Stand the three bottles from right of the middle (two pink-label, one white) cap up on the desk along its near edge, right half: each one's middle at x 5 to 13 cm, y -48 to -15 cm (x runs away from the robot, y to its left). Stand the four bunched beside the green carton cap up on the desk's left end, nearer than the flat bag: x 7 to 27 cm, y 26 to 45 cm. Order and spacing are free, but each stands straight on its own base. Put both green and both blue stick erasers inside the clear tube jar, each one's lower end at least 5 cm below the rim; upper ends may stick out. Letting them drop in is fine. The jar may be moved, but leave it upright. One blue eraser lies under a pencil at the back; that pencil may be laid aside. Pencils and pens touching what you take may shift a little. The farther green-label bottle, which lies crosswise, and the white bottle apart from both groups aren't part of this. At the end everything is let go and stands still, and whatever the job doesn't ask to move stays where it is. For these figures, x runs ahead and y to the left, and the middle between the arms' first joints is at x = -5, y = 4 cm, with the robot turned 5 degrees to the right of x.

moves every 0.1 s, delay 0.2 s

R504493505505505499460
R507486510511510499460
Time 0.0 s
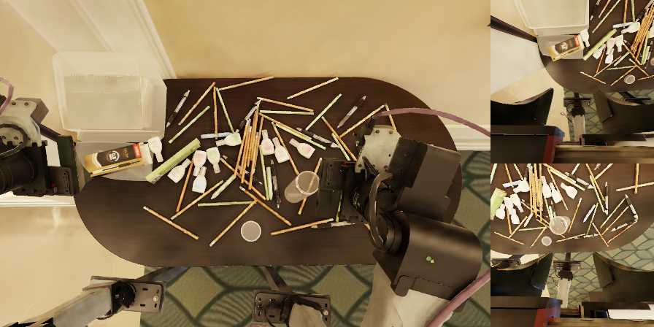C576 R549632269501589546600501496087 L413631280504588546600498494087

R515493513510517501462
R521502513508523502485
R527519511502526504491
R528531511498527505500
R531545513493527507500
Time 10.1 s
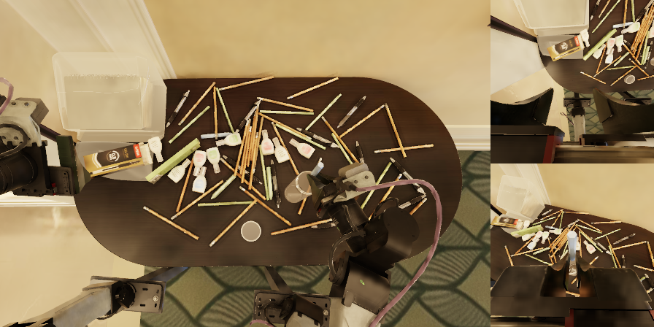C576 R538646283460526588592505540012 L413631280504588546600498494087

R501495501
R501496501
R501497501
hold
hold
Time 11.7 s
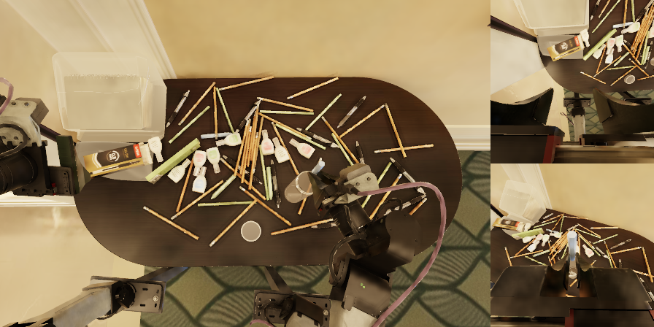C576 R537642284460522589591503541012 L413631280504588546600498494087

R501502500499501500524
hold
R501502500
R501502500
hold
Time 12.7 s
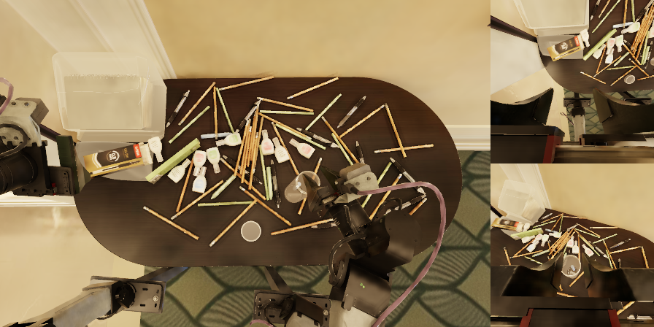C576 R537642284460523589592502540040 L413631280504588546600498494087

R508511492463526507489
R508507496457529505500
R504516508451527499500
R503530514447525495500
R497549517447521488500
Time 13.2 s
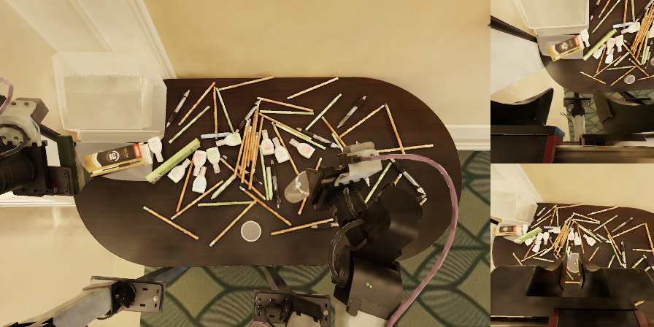C576 R537638286476547585597515519023 L413631280504588546600498494087

R493558516448517483500
R484566512456508484500
R480567512465502486500
R479573508472497491500
R478574509476494495500
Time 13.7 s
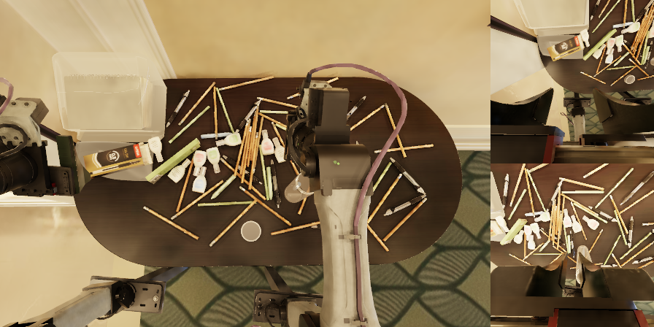C576 R528652301494587549600507500023 L413631280504588546600498494087

R483573506479495497500
R488572503479497497500
R493564500482498497500
R496558500484499498500
R499548497486499498500
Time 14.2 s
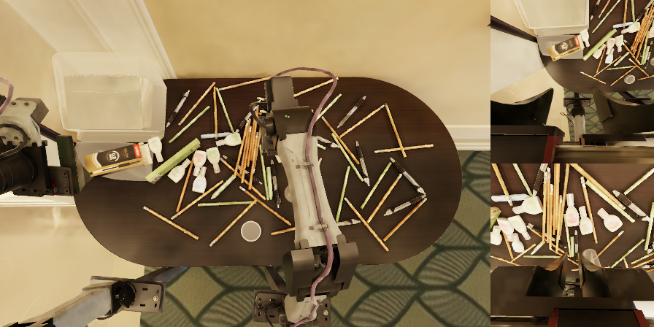C576 R519679305497598522600502505023 L413631280504588546600498494087

R500541497488500498500
R500532497491500499500
R501527496492500499500
R501520496494500499500
R501515496495500499500
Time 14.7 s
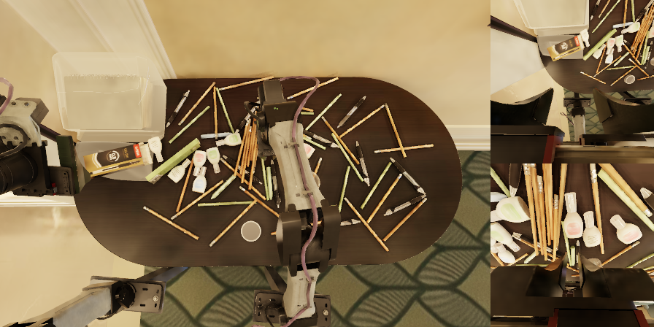C576 R518694306499600509600501506023 L413631280504588546600498494087

R501513496496500499500
R501512496496500499500
R501513495496500499500
R501513495496500499500
R501512496496500499500
R501509496496500499500
R501505497
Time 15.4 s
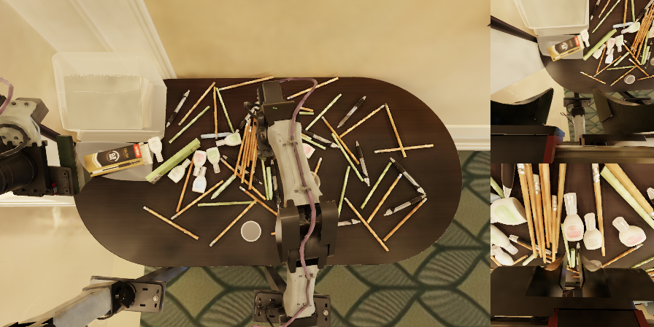C576 R518696305499600507600501506023 L413631280504588546600498494087

R501500498
R501497498
R501497498
R500497498
R500497498
R500498498
R500498497
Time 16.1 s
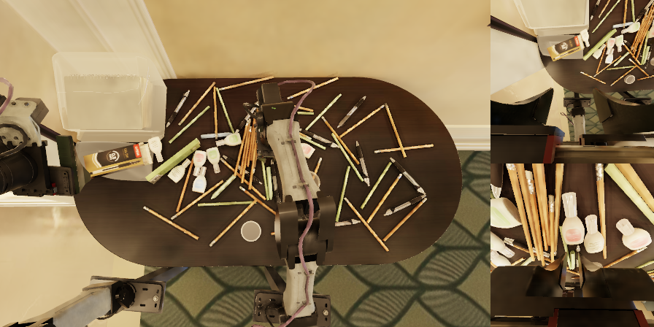C576 R518699305500600505600500506023 L413631280504588546600498494087

R501499497
R501499498
hold
hold
hold
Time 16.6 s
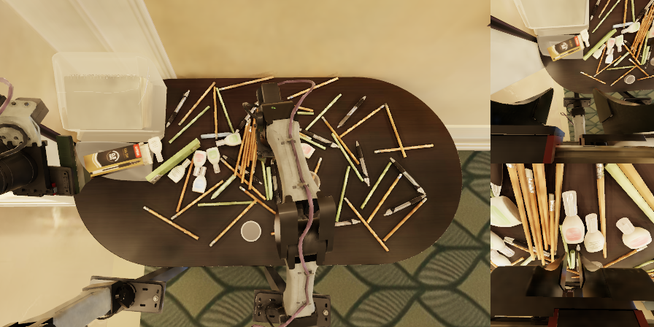C576 R518698305500600504600500506023 L413631280504588546600498494087

hold
R499503499500500500485
R499506498499499500485
R499509497498499500492
R499512497
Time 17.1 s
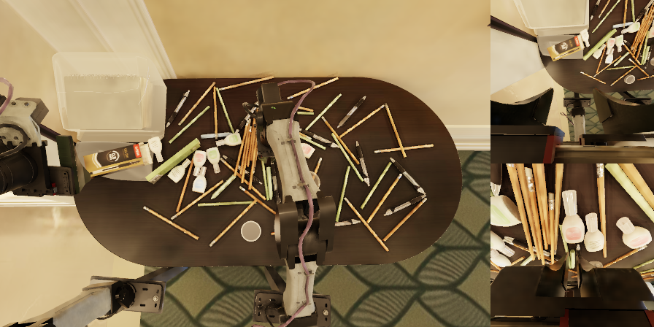C576 R519698305500600504600500506011 L413631280504588546600498494087

R499515497497499500500
R499517497496499500500
R499519497496499500500
R499518497496499500500
R499513498
R498510499
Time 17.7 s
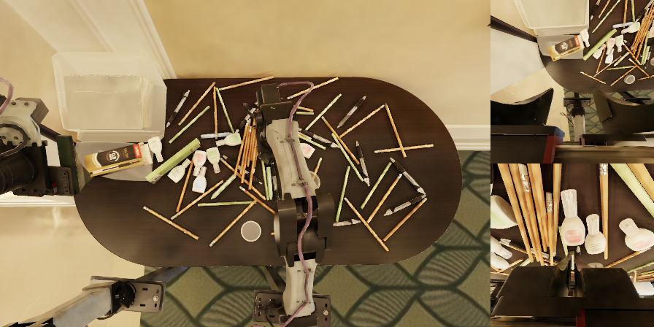C576 R519700304500600502600500506005 L413631280504588546600498494087

R498509500
R499509500
R498509500
R498508500
R499507500
R499505501
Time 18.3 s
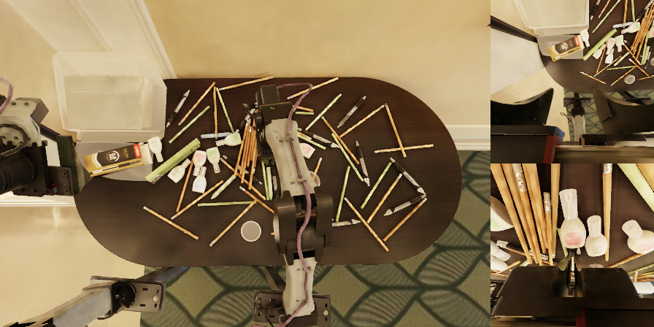C576 R519702304500600500600500506005 L413631280504588546600498494087

R499502501
R499501501
R499501501
R499501501
R499501501
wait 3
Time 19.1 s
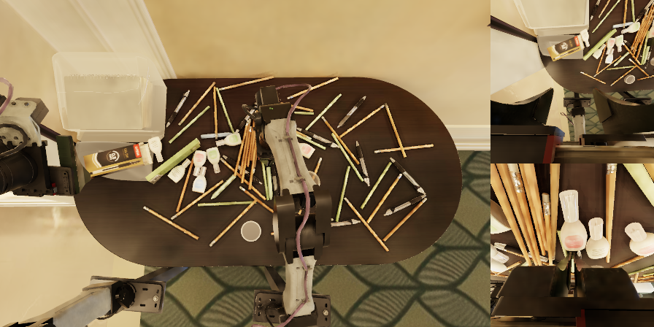C576 R518703304500600500600500506005 L413631280504588546600498494087

hold
hold
hold
R501501499499500500515
R502501499499501500515
R502501499499501500509
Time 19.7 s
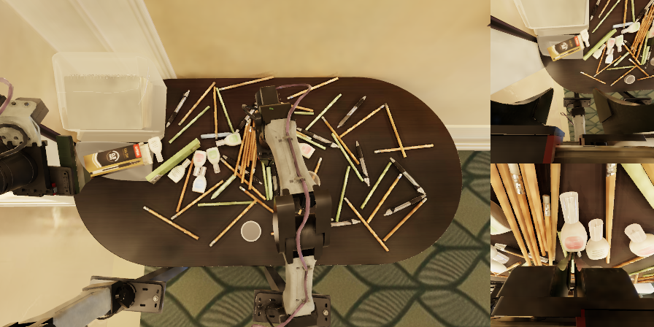C576 R518703304500600500600500506008 L413631280504588546600498494087

R502501499
R503501499
R502501499
R502501499
R502501499
R502501499
R502500499
hold
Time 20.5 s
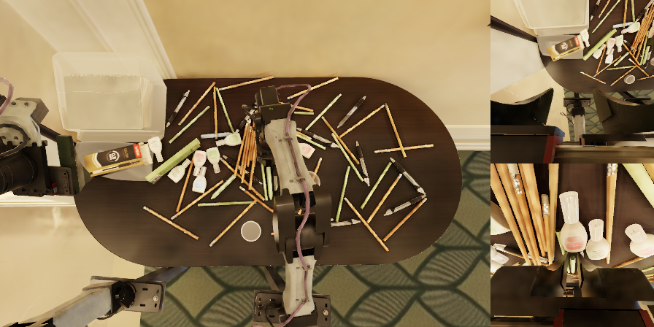C576 R518704304500600500600500506019 L413631280504588546600498494087

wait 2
R501499497
R501499494499500499500
R501500490498500499500
R502499487497500499500
R503499484497500499500
R503499482496500499500
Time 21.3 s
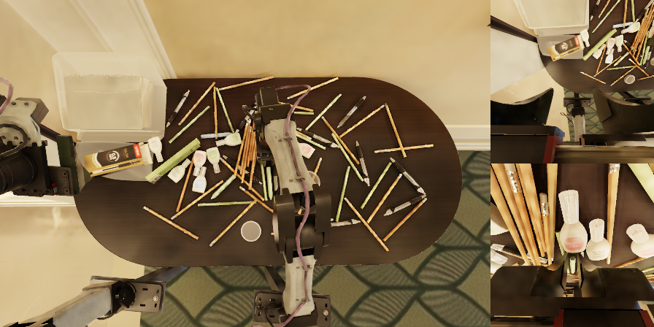C576 R519704303501600499600500506019 L413631280504588546600498494087

R503499484497500499500
R503499487
R502499489
R502499492
R502499494
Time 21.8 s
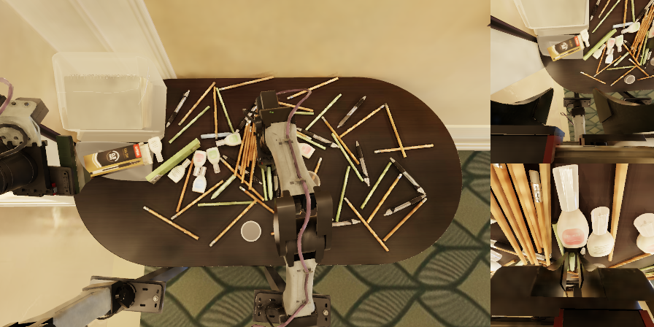C576 R519704299501600496600499506019 L413631280504588546600498494087

R502499495
R501499495
R501499495
R501499495
R502499495
R502498495499500500481
R502497495499500500481
R500497495500500500489
R500497495500500500489
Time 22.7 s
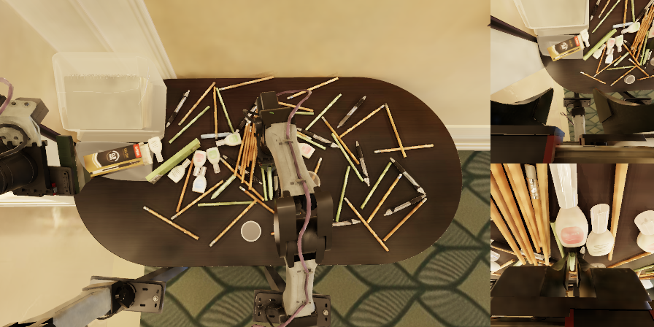C576 R519704299502600496600499506012 L413631280504588546600498494087

R500497495499500500489
R501497497
R501497497
R500497497
R500497497
R500497497
R501497497
R500497497
R500497497
R500497498
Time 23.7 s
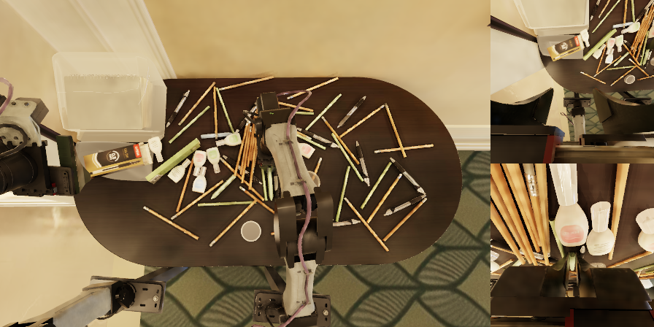C576 R519704298502600495600499506012 L413631280504588546600498494087

R500498499
R500498499
R500497499
R500493499502500500490
R500488500503500501490
R495481498505499501490
R490473499507497501490
R477468491508493501490
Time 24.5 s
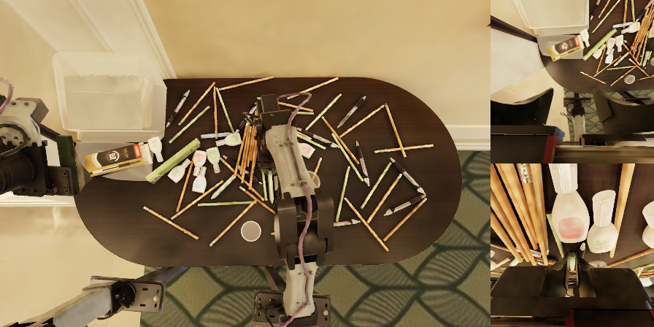C576 R520704296502600493600499506012 L413631280504588546600498494087

R464468484508489501490
R450470478509483501490
R444471478512480500490
R442468479519477499490
R440464482527475499490
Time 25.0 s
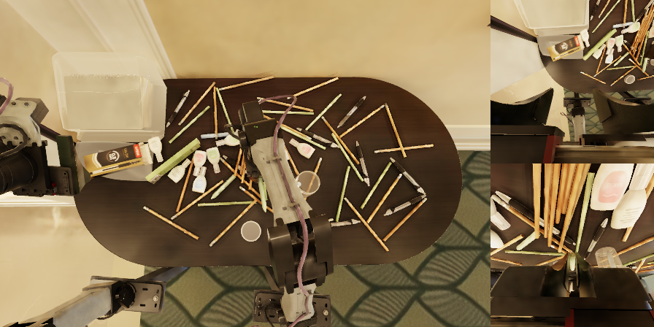C576 R509694287502600498598499519012 L413631280504588546600498494087

R449448488540476502490
R457433496551479506490
R480417507558489512490
R495406517562497516490
R512403527562507519490
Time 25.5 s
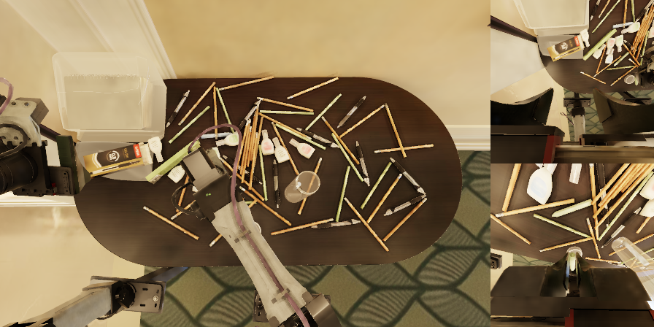C576 R491679269497597526586489550012 L413631280504588546600498494087

R522402531560513520490
R529403533557519520490
R535401533555523521490
R543400532552528520490
R550399530551532521490
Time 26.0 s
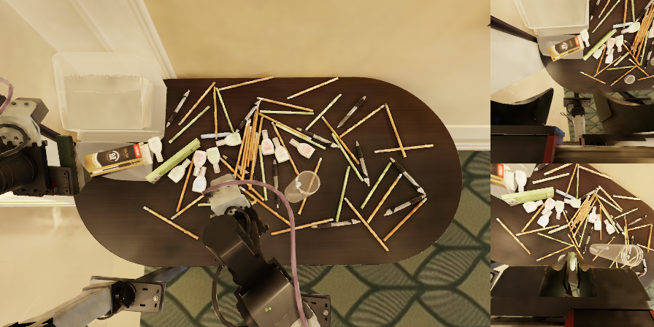C576 R500652268485561578592478534012 L413631280504588546600498494087

R555400528547535520490
R558403524545537520490
R558414520540537518490
R559426516536536516490
R548457512525530511490
